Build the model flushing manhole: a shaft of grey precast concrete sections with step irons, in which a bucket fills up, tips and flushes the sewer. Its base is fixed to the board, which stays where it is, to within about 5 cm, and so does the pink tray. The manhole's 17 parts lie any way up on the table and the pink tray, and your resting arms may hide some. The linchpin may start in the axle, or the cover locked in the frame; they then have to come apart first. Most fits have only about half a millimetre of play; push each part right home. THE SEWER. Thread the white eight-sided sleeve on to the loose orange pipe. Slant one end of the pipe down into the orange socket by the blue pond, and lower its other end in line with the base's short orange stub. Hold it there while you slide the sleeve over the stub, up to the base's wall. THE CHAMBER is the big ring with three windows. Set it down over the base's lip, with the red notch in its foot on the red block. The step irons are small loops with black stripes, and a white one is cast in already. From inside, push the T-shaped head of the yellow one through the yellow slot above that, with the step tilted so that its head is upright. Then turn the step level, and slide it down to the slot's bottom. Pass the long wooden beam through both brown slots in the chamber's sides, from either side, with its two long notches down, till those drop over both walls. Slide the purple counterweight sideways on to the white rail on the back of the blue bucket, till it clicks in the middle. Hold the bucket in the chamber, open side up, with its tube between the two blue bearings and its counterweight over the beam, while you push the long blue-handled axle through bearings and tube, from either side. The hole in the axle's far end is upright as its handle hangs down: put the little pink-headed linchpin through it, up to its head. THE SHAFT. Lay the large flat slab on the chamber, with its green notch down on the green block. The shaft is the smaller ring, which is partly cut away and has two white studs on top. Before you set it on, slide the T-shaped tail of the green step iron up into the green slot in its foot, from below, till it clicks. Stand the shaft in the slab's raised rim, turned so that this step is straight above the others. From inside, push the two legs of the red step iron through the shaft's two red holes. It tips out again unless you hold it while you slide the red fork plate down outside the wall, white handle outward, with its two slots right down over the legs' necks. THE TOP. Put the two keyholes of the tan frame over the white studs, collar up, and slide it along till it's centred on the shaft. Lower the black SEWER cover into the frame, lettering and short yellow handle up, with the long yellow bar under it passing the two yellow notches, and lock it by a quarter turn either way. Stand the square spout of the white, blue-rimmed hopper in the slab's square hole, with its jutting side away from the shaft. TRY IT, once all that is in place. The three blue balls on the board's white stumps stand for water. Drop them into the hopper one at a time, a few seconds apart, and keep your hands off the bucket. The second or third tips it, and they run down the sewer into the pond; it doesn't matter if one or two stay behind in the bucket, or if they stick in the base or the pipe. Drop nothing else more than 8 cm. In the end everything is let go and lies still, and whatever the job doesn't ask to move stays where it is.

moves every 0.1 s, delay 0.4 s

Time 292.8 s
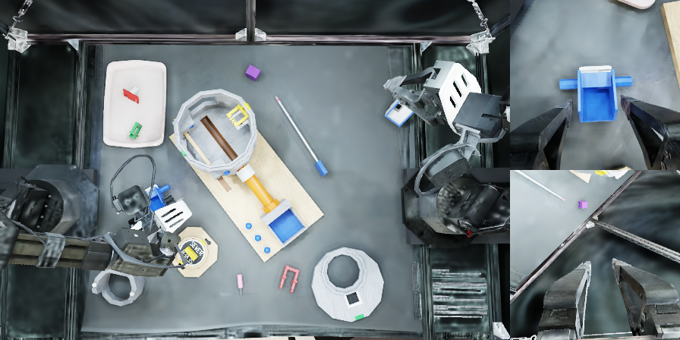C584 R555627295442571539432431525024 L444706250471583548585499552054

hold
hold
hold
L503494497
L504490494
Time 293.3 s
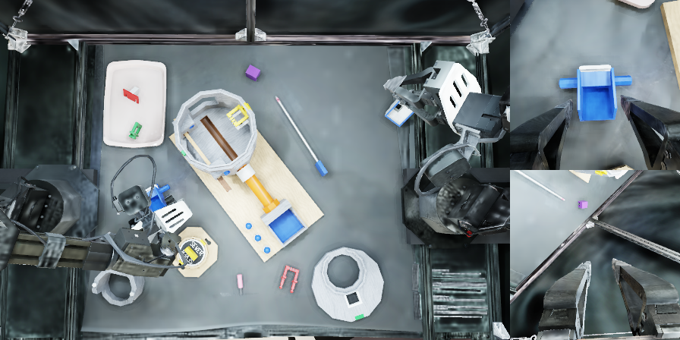C584 R555627295442571539432431525024 L444705250471583548585500552054

L506481490500501500507
L508475486500501499507
L505481491
L500491498501501499500
L499497501
L499498501
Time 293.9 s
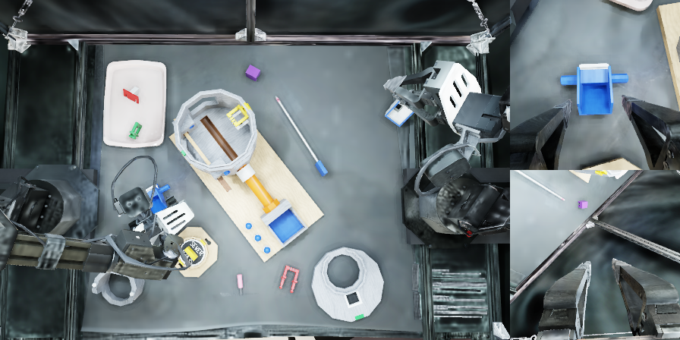C584 R555627295442571539432431525024 L446700247470582548585500553060

L498499501
L498499500
hold
L499498500
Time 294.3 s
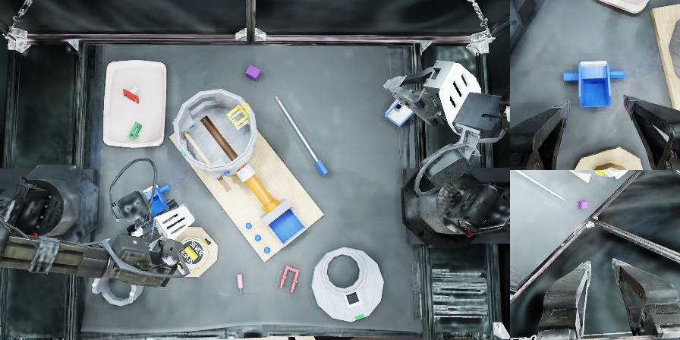C584 R555627295442571539432431525024 L446699247470582548585500553061

L498499500
L498499500
hold
hold
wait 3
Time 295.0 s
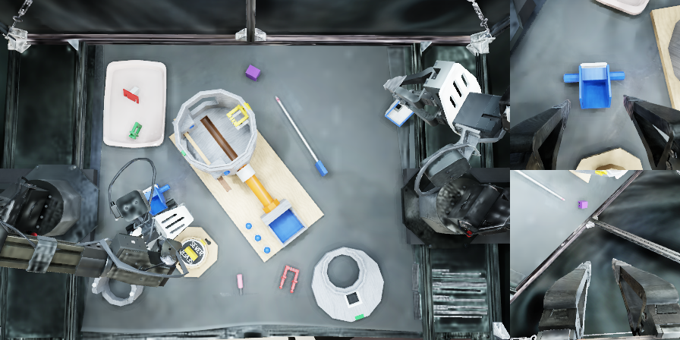C584 R555627295442571539432431525024 L446698247471582549585499552061

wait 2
L498505503
L497511505501501500500
L496514508
L496515508
L495514508
L495512508
L497508506
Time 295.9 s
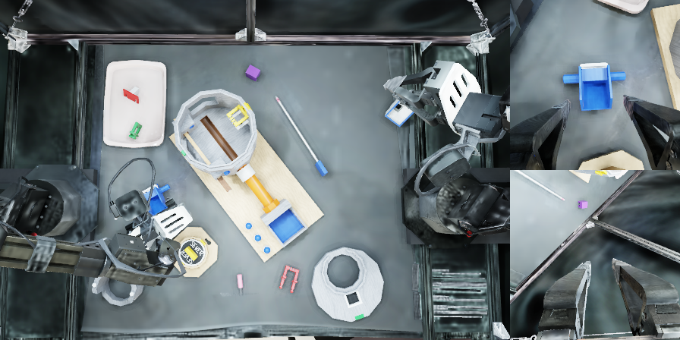C584 R555627295442571539432431525024 L445701248472582549586498551061

L497507506
L497508506
L496509507
L496509508
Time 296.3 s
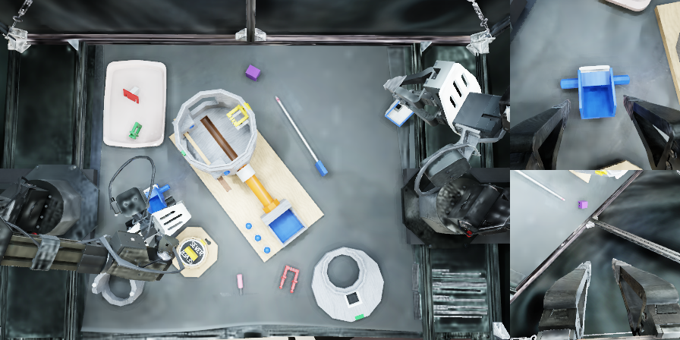C584 R555627295442571539432431525024 L444704249473582550586498550061

L497507506
L498505504
L498504504
L498503503
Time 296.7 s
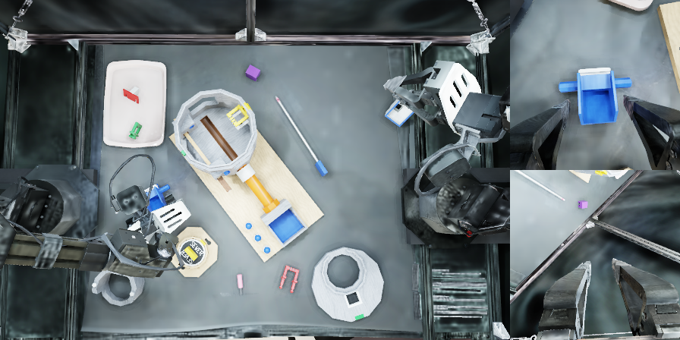C584 R555627295442571539432431525024 L443706251473582550587498550061

L498502503
L498502503
L499502503
hold
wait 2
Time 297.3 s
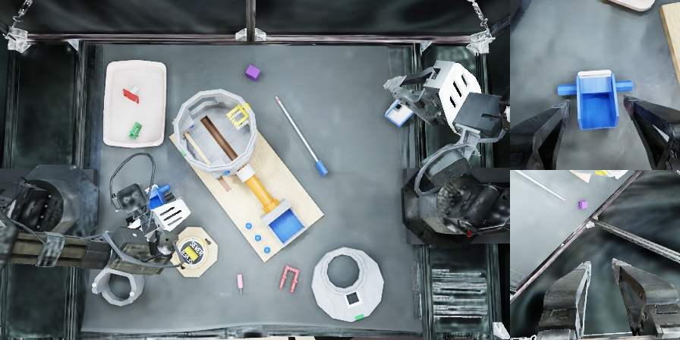C584 R555627295442571539432431525024 L443707252472582550586498551061

hold
L500500499500500500460
L500500499500500500460
L500500500500500500460
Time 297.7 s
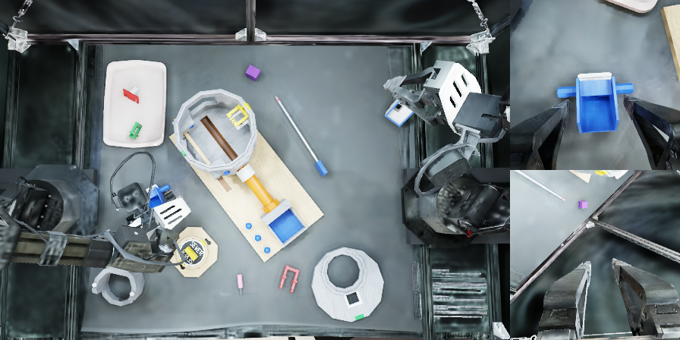C584 R555627295442571539432431525024 L443707252472582550586499551061

L500500500500500500461
L500500499501500500461
L500500500500500500461
hold
